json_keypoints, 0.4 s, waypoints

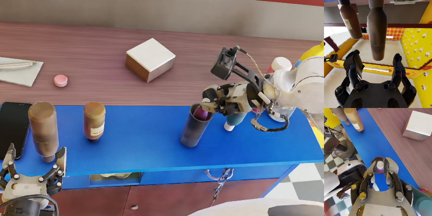R 460 -90 1035, 35 66 -67, 87 -50 -3, 19. L 362 277 1002, 99 -15 2, 15 99 1, 87. Camera -1 198 1588, 61 -25 -75, -15 -97 19
{"right": {"points": [417.7, -169.0, 1115.4, 443.3, -80.5, 1036.1, 476.9, -99.9, 1034.8]}, "left": {"points": [243.7, 294.9, 999.4, 370.2, 330.2, 1002.7, 354.5, 224.2, 1002.0]}}

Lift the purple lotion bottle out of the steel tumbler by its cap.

{"right": {"points": [415.3, -159.5, 1272.8, 447.2, -73.6, 1194.4, 467.4, -85.0, 1193.7]}, "left": {"points": [243.7, 294.9, 999.6, 370.3, 330.5, 1002.7, 354.4, 223.8, 1002.1]}}
